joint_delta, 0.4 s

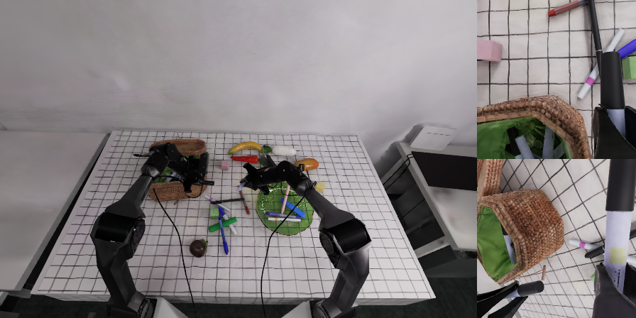R joints 19 109 -86 40 46 33, 413 -33 157, 28 60 -75, -45 -61 -65, 14. L joints -8 109 -97 -23 70 87, 408 142 163, 13 -39 -91, -99 0 -14, 15. Camera -65 10 894, 63 -2 -78, 1 -100 3

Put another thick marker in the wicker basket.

R567508543648355222486 L585529443495501424485
